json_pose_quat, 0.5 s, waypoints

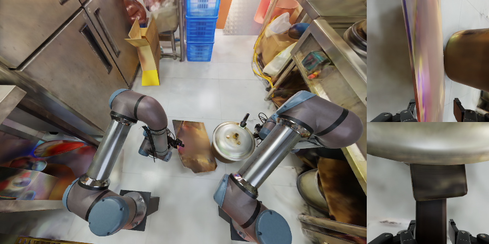R 558 -560 173, 1 -2 -100, 95 32 0, 50. L 411 80 204, -10 -72 -69, 9 -70 71, 57. Camera 91 1 1217, 48 6 -88, 7 -100 -3
{"right": {"position": [0.558, -0.560, 0.173], "rotation": [0.010, 0.584, 0.812, -0.007], "gripper": 0.050}, "left": {"position": [0.411, 0.080, 0.204], "rotation": [0.388, 0.919, 0.024, -0.065], "gripper": 0.057}}

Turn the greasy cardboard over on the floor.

{"right": {"position": [0.557, -0.558, 0.172], "rotation": [0.009, 0.584, 0.812, -0.006], "gripper": 0.011}, "left": {"position": [0.426, 0.050, 0.254], "rotation": [0.388, 0.911, 0.126, 0.052], "gripper": 0.008}}
